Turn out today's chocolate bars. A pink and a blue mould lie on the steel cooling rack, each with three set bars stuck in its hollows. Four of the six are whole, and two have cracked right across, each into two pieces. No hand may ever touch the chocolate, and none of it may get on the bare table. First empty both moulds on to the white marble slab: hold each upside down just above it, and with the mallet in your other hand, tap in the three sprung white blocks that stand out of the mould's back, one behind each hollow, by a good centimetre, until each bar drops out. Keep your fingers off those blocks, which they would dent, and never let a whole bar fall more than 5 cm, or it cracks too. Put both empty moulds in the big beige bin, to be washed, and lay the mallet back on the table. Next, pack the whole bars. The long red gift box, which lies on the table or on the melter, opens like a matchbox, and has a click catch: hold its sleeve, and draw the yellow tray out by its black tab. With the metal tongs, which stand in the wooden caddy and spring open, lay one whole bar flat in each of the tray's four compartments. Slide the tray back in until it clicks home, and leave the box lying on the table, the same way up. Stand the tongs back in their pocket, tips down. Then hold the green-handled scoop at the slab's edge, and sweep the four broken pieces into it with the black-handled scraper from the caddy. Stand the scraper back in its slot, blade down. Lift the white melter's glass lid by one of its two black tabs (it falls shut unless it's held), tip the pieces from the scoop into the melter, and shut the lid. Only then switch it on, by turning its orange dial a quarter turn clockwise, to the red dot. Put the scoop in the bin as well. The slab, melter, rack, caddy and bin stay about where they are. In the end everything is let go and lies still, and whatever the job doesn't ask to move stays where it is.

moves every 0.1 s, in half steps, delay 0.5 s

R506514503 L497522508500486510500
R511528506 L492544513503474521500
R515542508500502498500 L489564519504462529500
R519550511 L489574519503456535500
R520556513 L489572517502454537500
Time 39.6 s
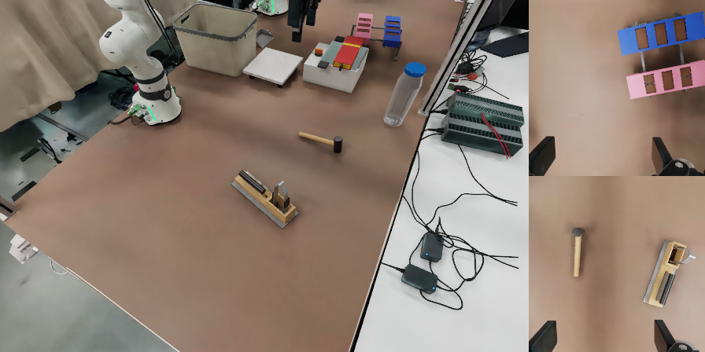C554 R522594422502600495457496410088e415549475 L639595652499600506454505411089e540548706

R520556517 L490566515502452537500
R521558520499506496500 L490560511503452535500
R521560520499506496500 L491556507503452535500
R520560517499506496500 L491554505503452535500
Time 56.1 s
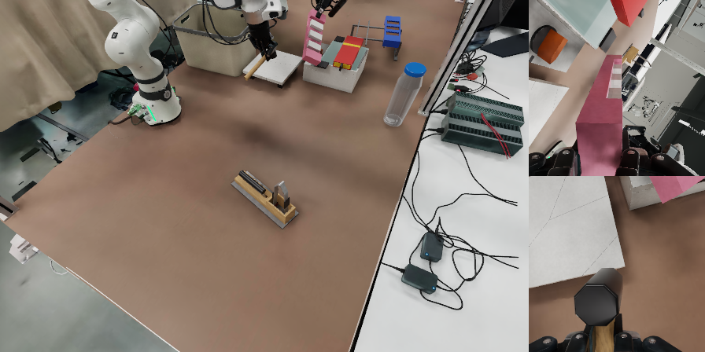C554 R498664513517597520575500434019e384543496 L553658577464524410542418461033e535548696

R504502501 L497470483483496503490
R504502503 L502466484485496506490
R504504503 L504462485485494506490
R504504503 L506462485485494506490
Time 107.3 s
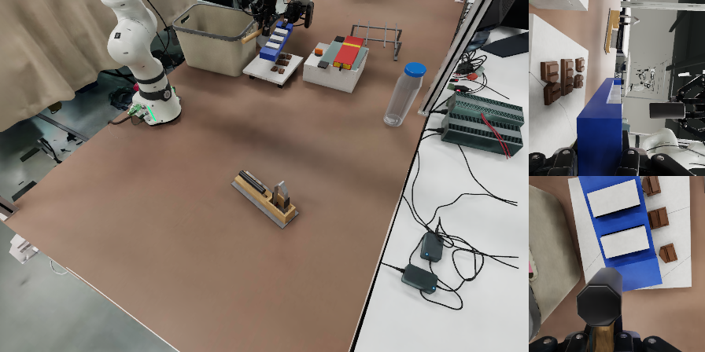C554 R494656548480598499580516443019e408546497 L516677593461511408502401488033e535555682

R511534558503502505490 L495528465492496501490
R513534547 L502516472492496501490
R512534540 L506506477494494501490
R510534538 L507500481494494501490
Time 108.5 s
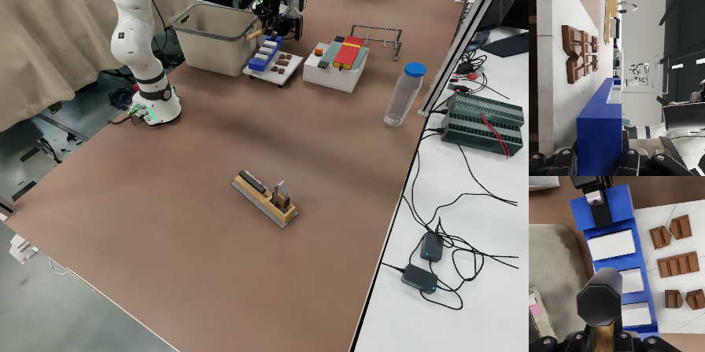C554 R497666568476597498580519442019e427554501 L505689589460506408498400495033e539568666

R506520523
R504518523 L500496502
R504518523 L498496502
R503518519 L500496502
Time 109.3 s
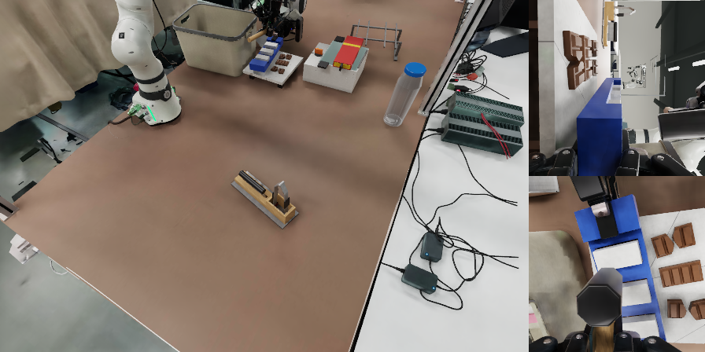C554 R498668570476597498580519442019e429555502 L506690588462504408499400496033e540569665

R501496496 L500496502
R499498496 L500496502
R499498496 L500496502
R498498498
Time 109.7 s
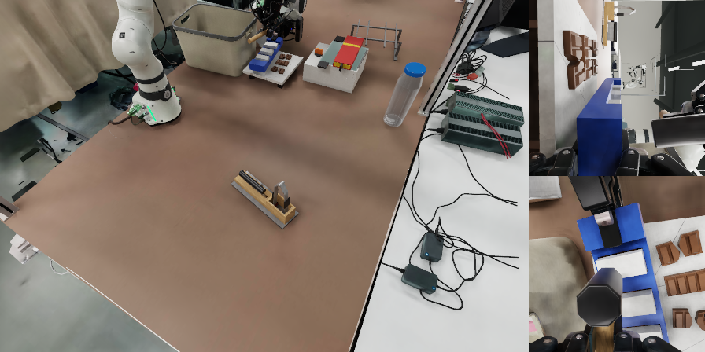C554 R498671573475597500579520442019e431557502 L506690588462504408499400496033e540569665

R498498498
R498498498
R498498498
R498498498
R498498498
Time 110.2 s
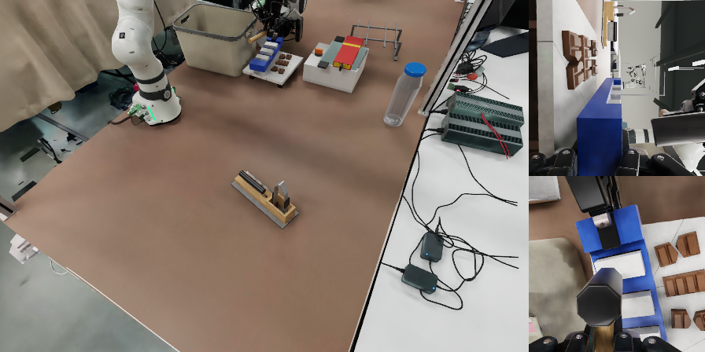C554 R499670573475597500579520442019e431557502 L506690588462504408499400496033e540569665

R498498498
R498498498
R496516497
R496536499
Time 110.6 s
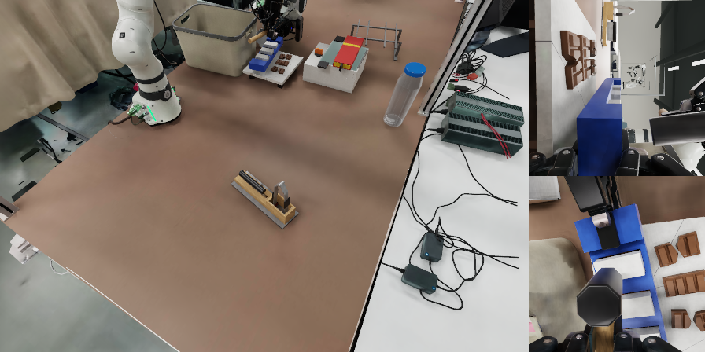C554 R499671573476597500579520442019e431557502 L506690588461504408498400496033e539569665

R494548499
R495560503
R495566503
R497566504
R497560504
R497552506
R497538506
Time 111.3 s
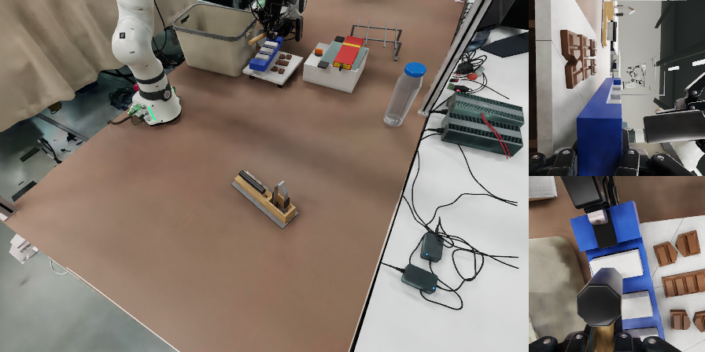C554 R499673572476597499580519442019e432557503 L506690588461504408498400496033e539569665

R497526506
R497488504
R497458504
R497458504
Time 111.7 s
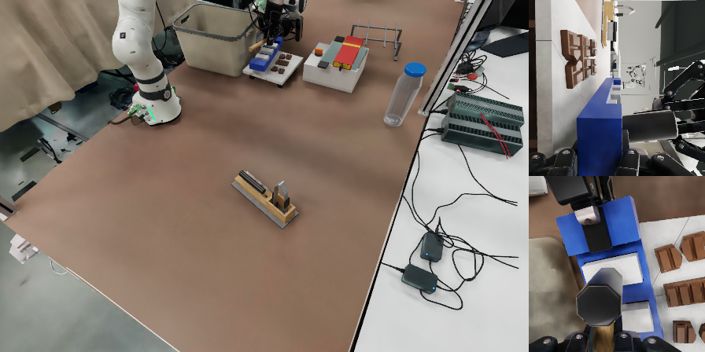C554 R498680572476597499580519443019e434559503 L506690588461504408499400496033e539569665

R488452484
R473452465
R459468439501500506490
R446482417501500506490
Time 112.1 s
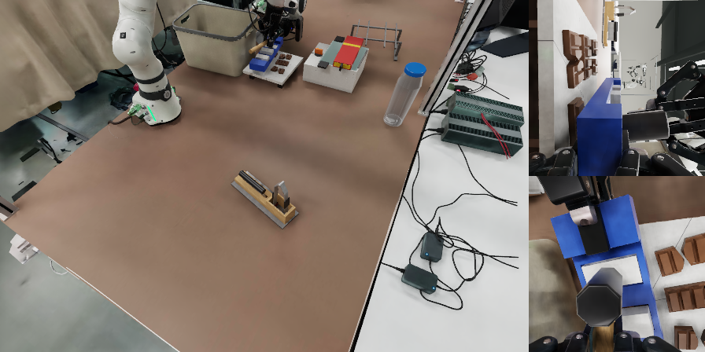C554 R499682572476597499580519443019e435560503 L506690588461504408499400496033e539569665

R448492429503498507490
R455506448503498507490
R464520470505498505490
R473534490508498503490
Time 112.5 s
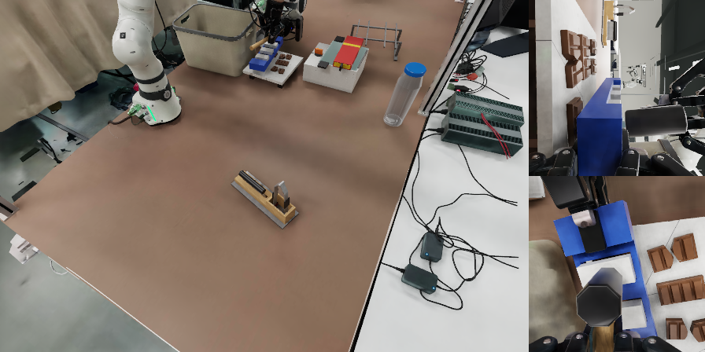C554 R500677571478598498580517442019e432558503 L506690588461504408499400496033e539568665

R480544497508498503490
R486540500508498503490
R490538502508498503490
R493528503506498503490
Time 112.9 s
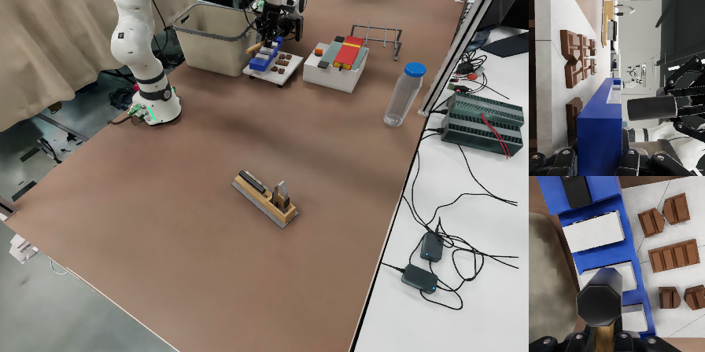C554 R496677561477597496579517441019e427554500 L506689588461504408499400496033e539568665

R496520501506498503490
R496486501506498503490
R496456501506498503490
R489444482506498503490
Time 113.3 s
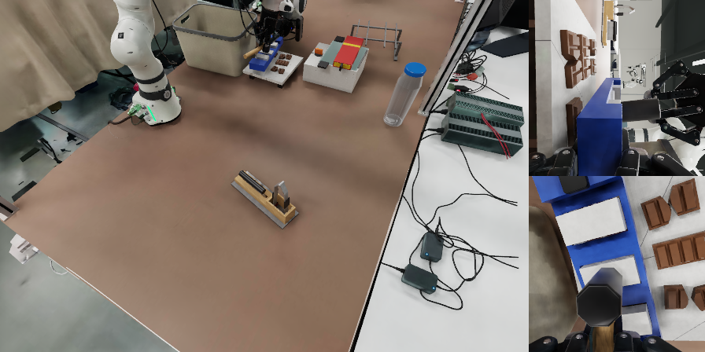C554 R494681559477597497579517441019e427554500 L506689588461504408499400496033e539568665

R477438464506498503490
R463454440505496505490
R448476419503496505490
R448490431503496507490
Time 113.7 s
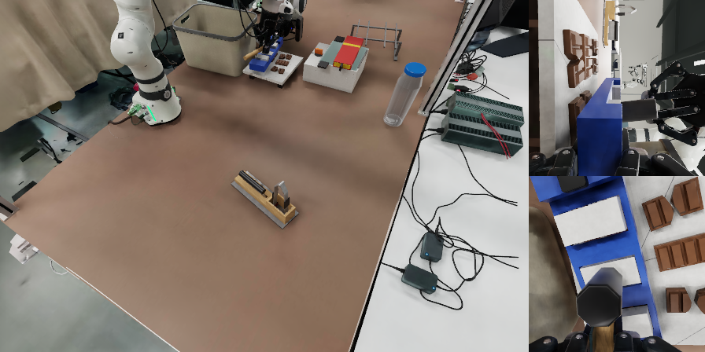C554 R494682560477597497579517441019e427554500 L506690588461505408498400496033e539569665

R455508450503498505490
R466522470505498505490
R476534486506498503490
R483544495508498503490
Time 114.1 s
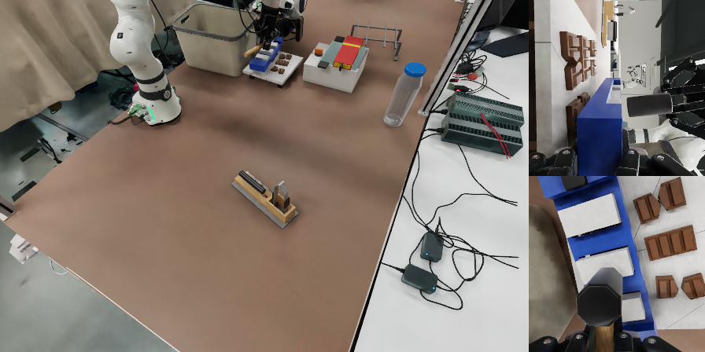C554 R494676555478597498579517441019e423551498 L506690588461504408498400496033e539569665

R490542500508498501490
R493540503506498503490
R496530501506496503490
R496520501506496503490
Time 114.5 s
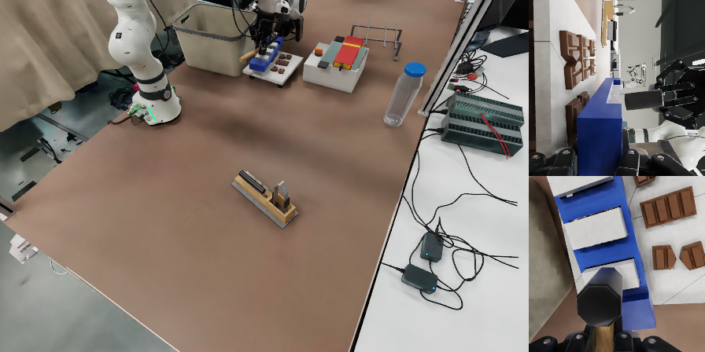C554 R489678547476597496579517441019e418549497 L506689588461504408499400496033e539569665

R498484500
R498452500 L502496498
R498422500 L502496498
R494420499
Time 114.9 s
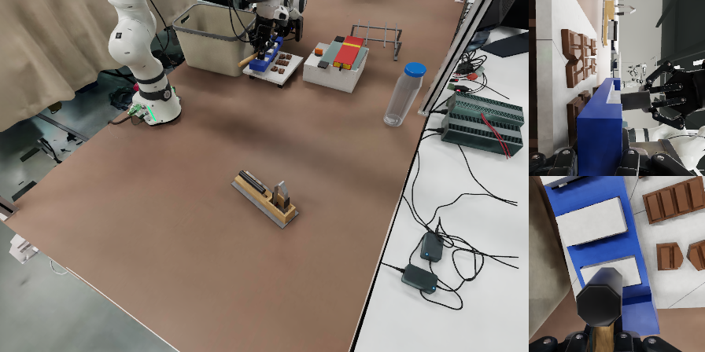C554 R488683547476597498579518441019e419550497 L506690588461504408499400496033e539569665

R499416480509498497490
R502422460514498490490
R502428446516498488490
R502442423519496483490 L500498500
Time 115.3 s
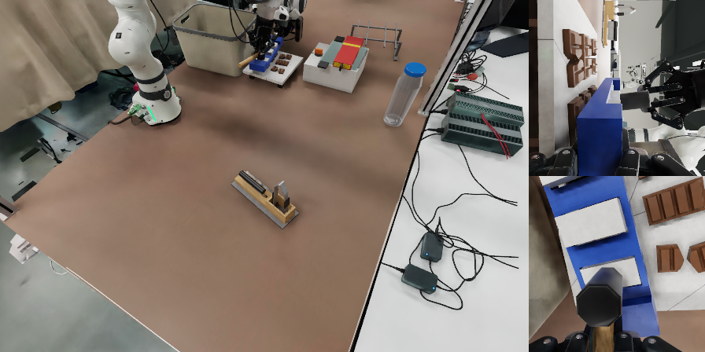C554 R488682547477597498579518441019e419549497 L506690588461504408499400496033e540569665

R503458413520496477490 L500492500
R509470406523496471490 L500486500
R501484429518498478490 L500486500
R503486430516498476490 L498484502
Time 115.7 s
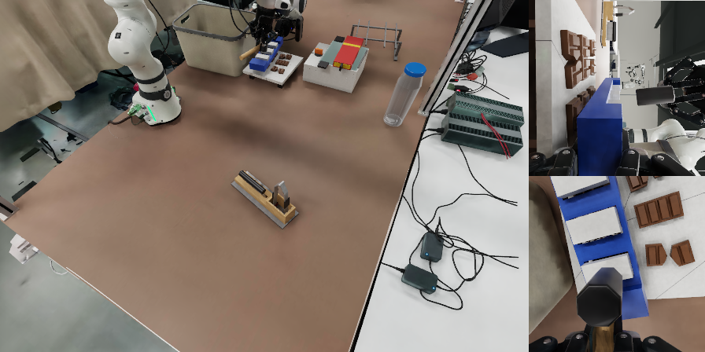C554 R491672546480598500579516441019e413547497 L506689588461504408499400496033e540569665

R507486430518496475490 L499484504
R512484425520496473490 L499484504
R508486434516498478490 L499486504
R507486440513498480490 L501492504
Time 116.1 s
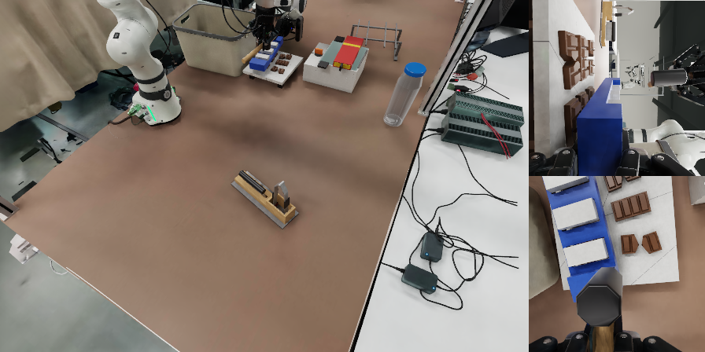C554 R494665533490599509581513443019e399544496 L506689588461503408499400497033e539568665

R505488454513496480490 L501496504
R506488460513496482490 L502500502506500501490
R504490464511496483490 L502500502506500501490
R503492468508498485490 L502502502506500501490
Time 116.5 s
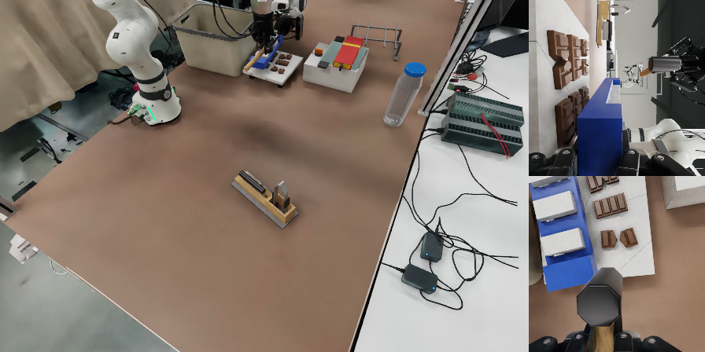C554 R497663522501599517582508444019e391543495 L506687588461502408499400498033e539567666

R502492476508498487490
R501494480508498489490
R501494482507498491490
R503494482505498491490
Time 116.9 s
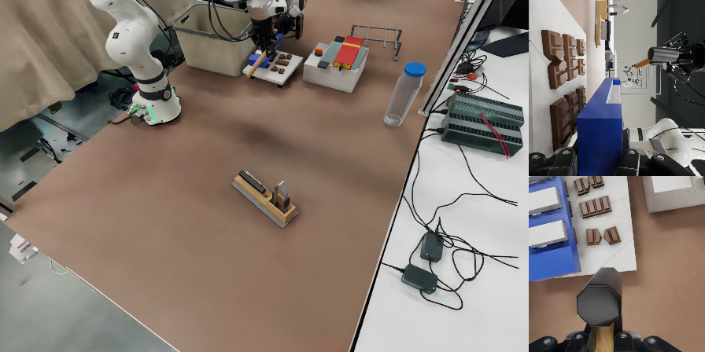C554 R499661515509597522583505445019e387542494 L506686588461502408499400498033e538566667

R503494482505498491490
R500494488505498491490
R499496494505496493490
R496496497503496494490
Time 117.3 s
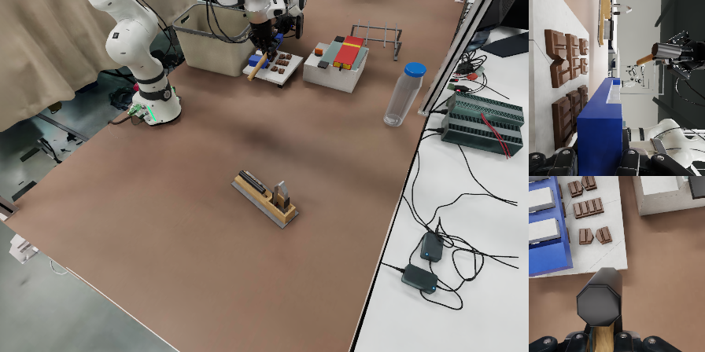C554 R500661511514596525583502444019e385542493 L506686588461504408499400496033e538565668

R498498502503498496490
R498498502
R498498502
hold
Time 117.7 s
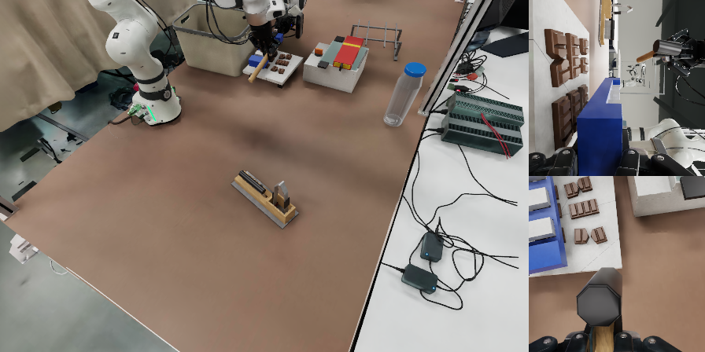C554 R500660508516595526583501444019e384542493 L506686588461504408499400496033e538565668

hold
hold
hold
hold
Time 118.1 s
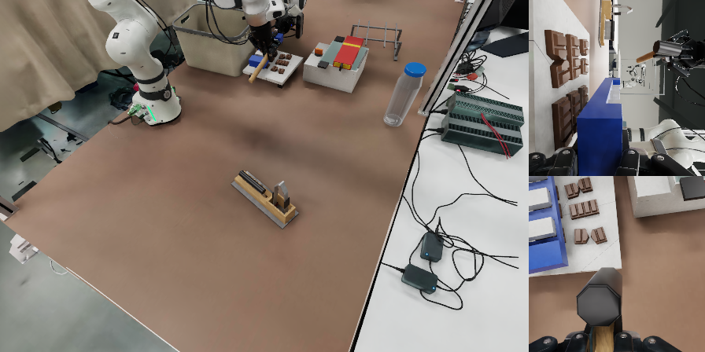C554 R500660508517595527583501445019e384542493 L506686588461504408499400496033e538565668

hold
hold
hold
hold
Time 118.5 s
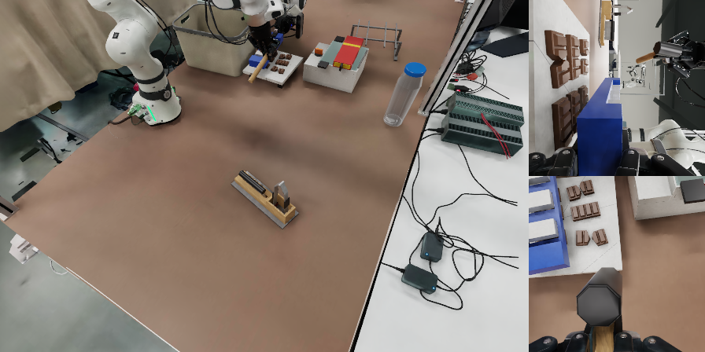C554 R500660508518594528584501445019e383542493 L506686588461504408499400496033e538565668

L510476504498502498490
L519452509
L536414518493512491490
L547380526488520486490
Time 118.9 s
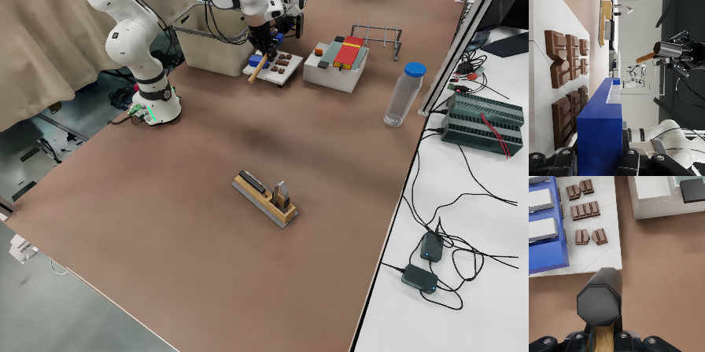C554 R500660508518594528584500445019e383542493 L506686588461504408499400496033e538565669

L556360533481530479490
L559354536478534474490
L549366536476536472490
L537380532476538470490
L520398525476540470490
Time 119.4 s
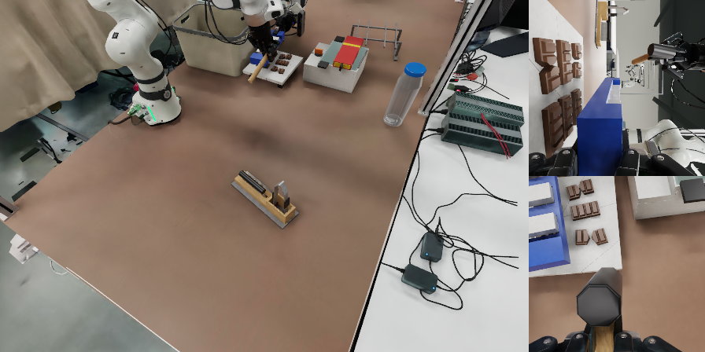C554 R500660508518594528584500445019e383542493 L508681588460503409497400498033e537562672

L511408518474540472490
L500420514474542474490
L494426513472542473490
L484434514470542473490
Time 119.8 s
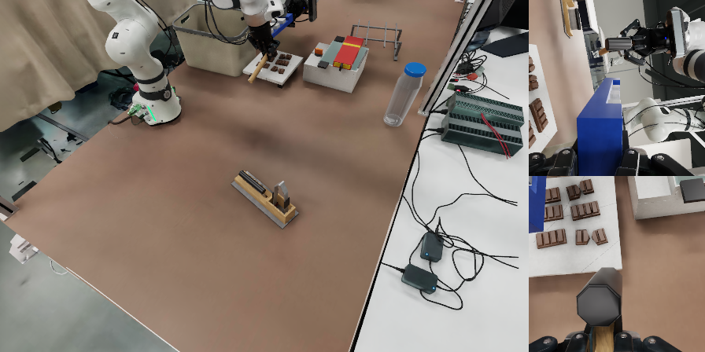C554 R500660508518594528584500445019e383542493 L517662592446498416486402511033e535552686

L480440513470542473490
L470446513468542473490
L464450513468542473490
L451456513470544473490
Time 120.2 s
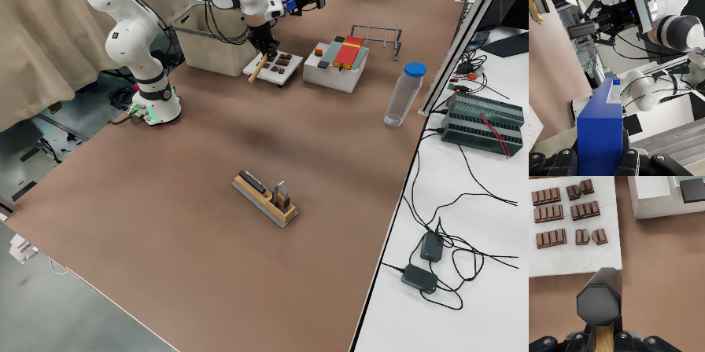C554 R500660508518594528584500445019e383542493 L518650594431499428474407526033e532549694

L444458511470544471490
L438462510470544471490
L433464512470544473490
L431466513470544473490
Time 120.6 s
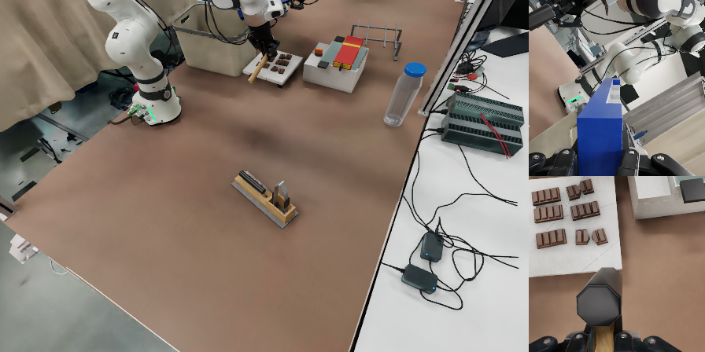C554 R500660508518594528584500445019e383542493 L516643595420501441469414541033e532548695

L429468513470544473490
L427470513470544471490
L427474513470544471490
L427476511470542469490
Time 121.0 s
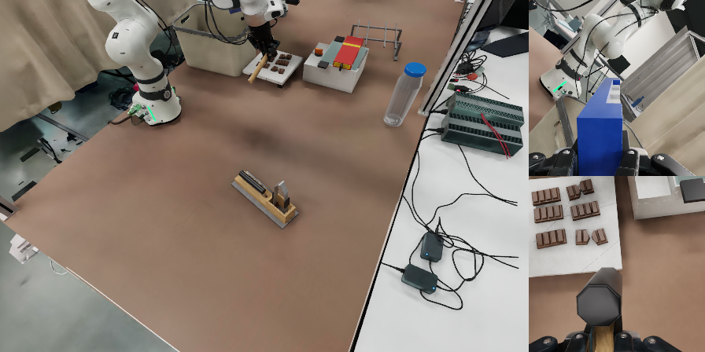C554 R500660508518594528584500445019e383542493 L507637595409507459467428561033e529547695

L428482507470542469490
L430484505471540467490
L431486503471540467490
L433486504471540467490
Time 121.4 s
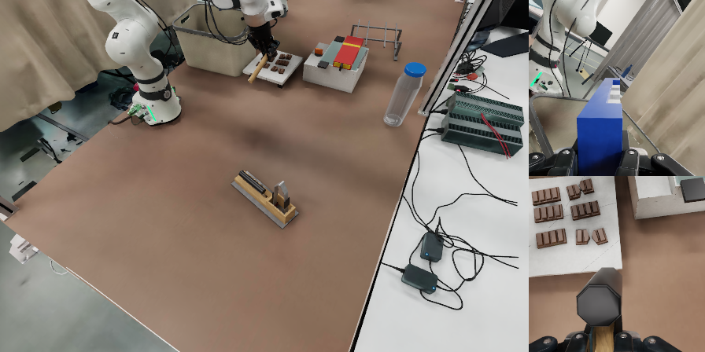C554 R500660508518594528584500445019e383542493 L495633596404515477472442577033e526547696

L435486504470540469490
L437486502470540469490
L441486501470540469490
L443486499471538467490
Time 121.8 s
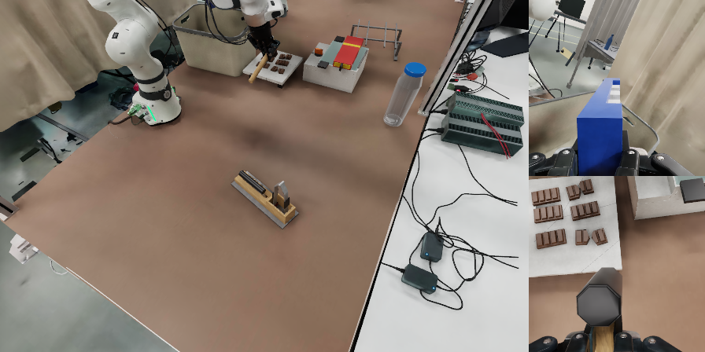C554 R500660508518594528584500445019e383542493 L483630597404526494483457589033e522546697

L446484498468538469490
L450482498468538469490
L454482497470538469490
L475488494477528476490
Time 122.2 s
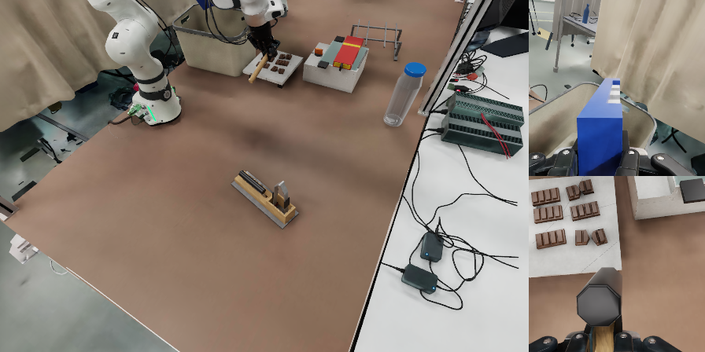C554 R500660508518594528584500445019e383542493 L470627598409540508496471596033e518545698

L481490493479526479490
L487492492481524481490
L487492492481524481490
L494494489484518485490
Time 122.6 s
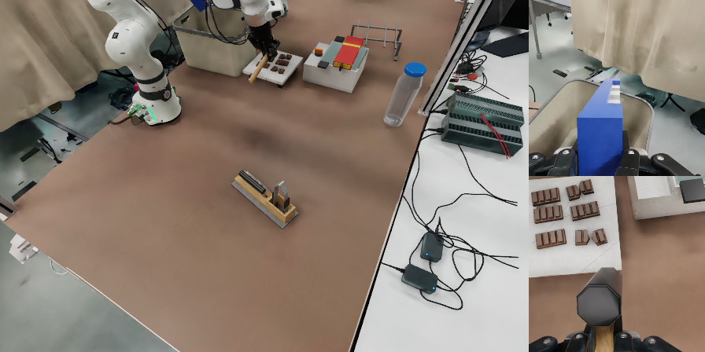C554 R500660508518594528584500445019e383542493 L460624599418555518511485598033e514545698

L496496487486516486490
L500498488488514488490
L500498488488514488490
L498496488488514488490
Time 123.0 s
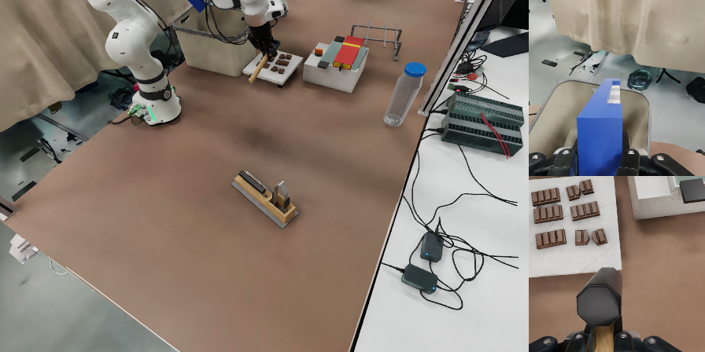C554 R500660508518594528584500445019e383542493 L454621600427564523523492597033e512545699

L498496488488514488490
L498496486488514488490
L502500484491512491490
L509502483493508493490
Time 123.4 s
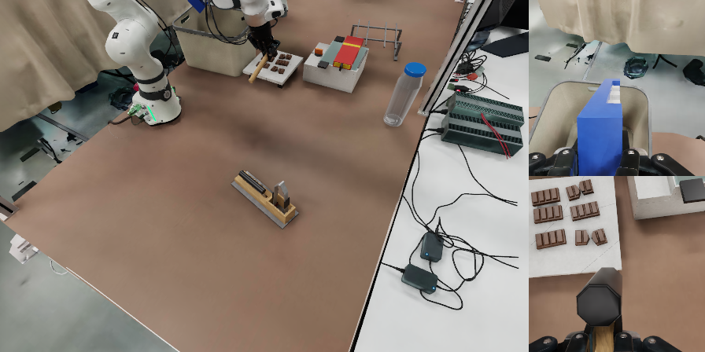C554 R500660508518594528584500445019e383542493 L451620600432570524530496595033e511545699

L513504484495504495490
L515506482497504495490
L515508482
L515506484
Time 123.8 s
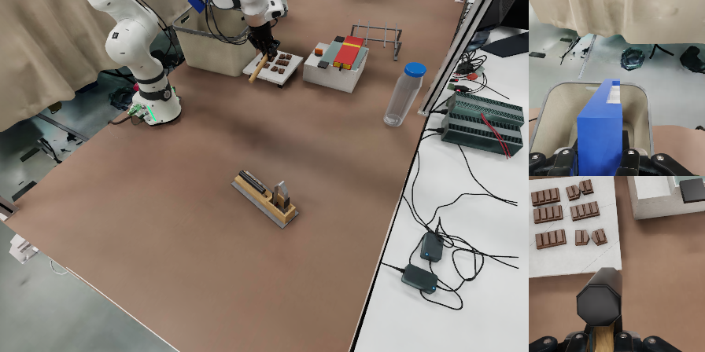C554 R500660508518594528584500445019e383542493 L448619601437574525536499593033e511545699

L510506485
L508504487
L505502493
L503500496
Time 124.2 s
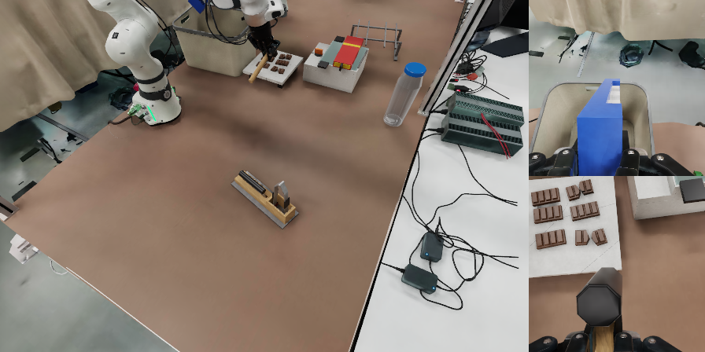C554 R500660508518594528584500445019e383542493 L448618601438575525537500593033e510545699

hold
hold
L499498504
hold
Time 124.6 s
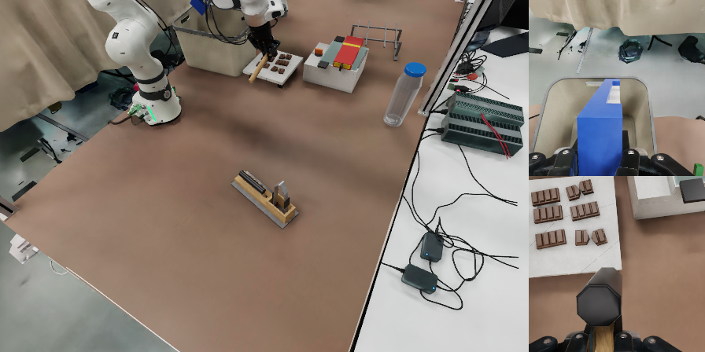C554 R500660508518594528584500445019e383542493 L449619599440576525539500592033e511545698

hold
hold
hold
hold
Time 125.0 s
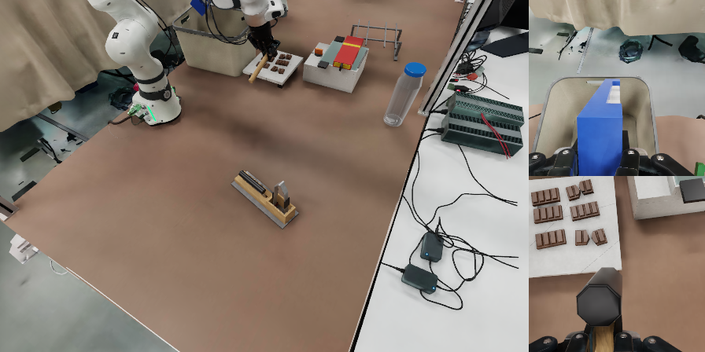C554 R500660508518594528584500445019e383542493 L450619598440576525539501592033e511546697

hold
R497510493 L499530504
R496522487498504502490 L499560504502500502490
R495532481497504504490 L499582504
R494544473495508505490 L498602500501498506490
R493552465495508505490 L494608499501498506490
R494554463493508505490 L492602499501498508490
R492558458491508507490 L488600498501498508490
R492560458491510507490 L486598498501498508490
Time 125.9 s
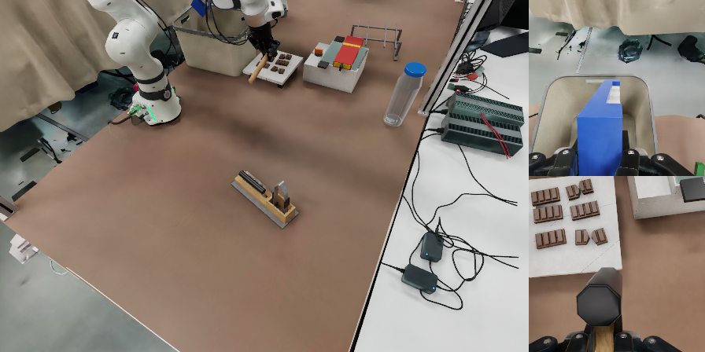C554 R500660508517595528583501445019e384542493 L450622599440576525539500592033e511546696

R492560458491510507490 L484594499501496508490
R490562458491508507490 L484594499501496508490
R490564458491508507490 L484596499499496506490
R490562458491508507490 L484592499499496506490
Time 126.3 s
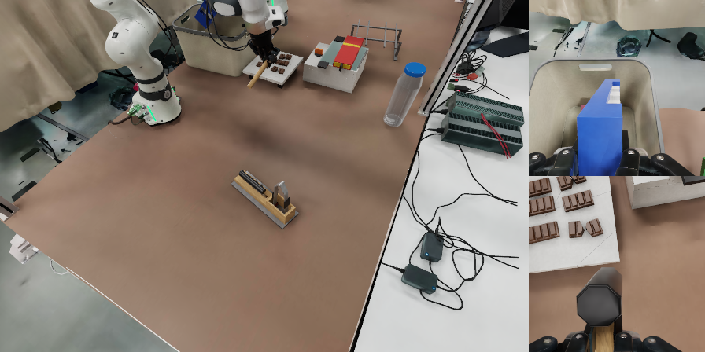C554 R500666505516595527581503442019e388542492 L451637599440575527540499592033e512547692

R487568453491510509490 L484582499499498506490
R484574449491510509490 L486572500499498506490
R480580446491512509490 L490556496499498506490
R476586444488512510490 L497546495499496506490
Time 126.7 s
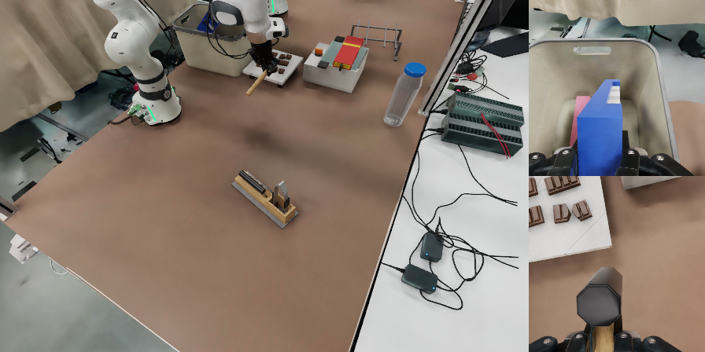C554 R499674501513596524578504438019e394543491 L451651599439574527539499592033e513549687

R476588448488512510490 L505536493499496504490
R475588452491510509490 L514532490498496502490
R481584465493508507490 L524532488495496493490
R484578471493506505490 L535536485492498487490
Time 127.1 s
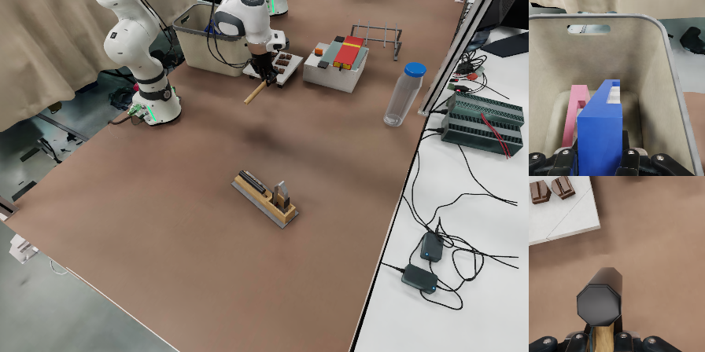C554 R498683495511597520574506433019e401544489 L451664599439574527540499592033e514552681

R489568480495502503490 L543546482488500474490
R492560487 L552558480483498465490
R496548489 L551568482481498456490
R499538492 L547572487479496452490
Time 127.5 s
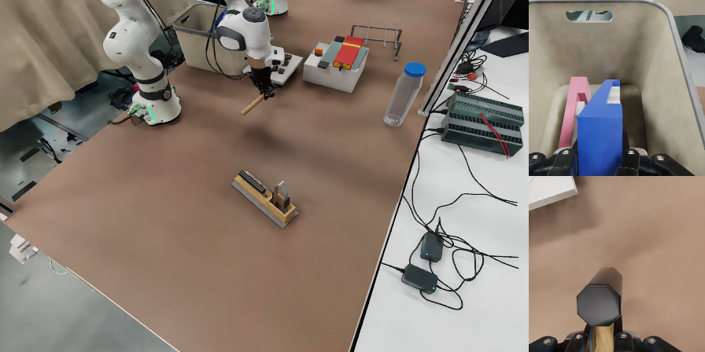C554 R496694489507598516570507429019e411546487 L452669598438574527539500592033e515554678

R501528492 L535574495481496453490
R503522494 L524576504481496454490
R503516494 L513574510486496461490
R501512494 L505578519489498468490
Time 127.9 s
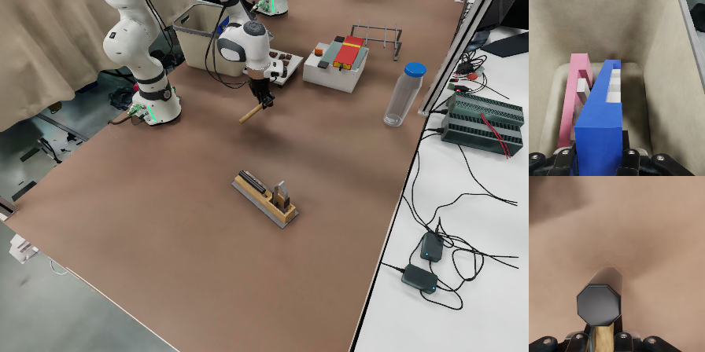C554 R494704487505599514568507427019e419549484 L458674594447582522540501592033e514554678

R501510494 L501574522494498477490
R501508494 L499570522497498483490
R499506494498496500531 L499556518498498490519
R499506494498496500531 L499542516499498494519
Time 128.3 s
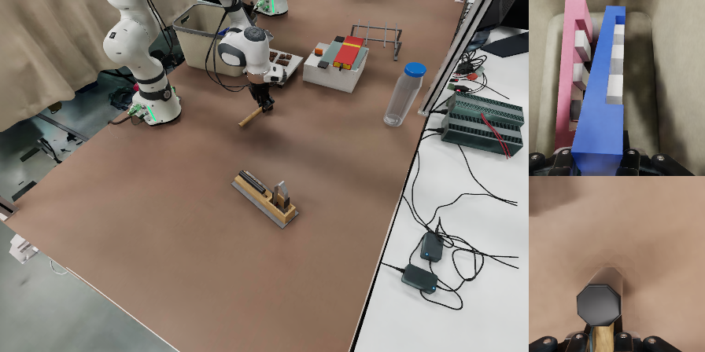C554 R494708487505599514567507426019e423551483 L464682590466593513539502592034e512554678

R499504494498496500531 L498532516501498496519
R499504494498496500522 L498524514500498498512
R499504494498498500513 L500518510
R497504495 L503516509
